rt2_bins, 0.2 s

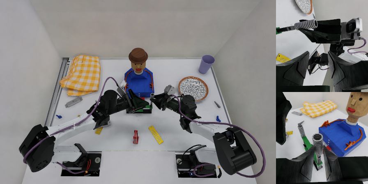R 293 -79 178, 51 86 0, 86 -51 2, 20. L 234 -31 220, 47 -86 -22, -18 -34 92, 47. Camera -139 -17 935, 53 2 -85, 1 -100 -2

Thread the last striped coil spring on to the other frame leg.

0 128 128 126 128 128 128 255 128 128 128 128 128 128 128
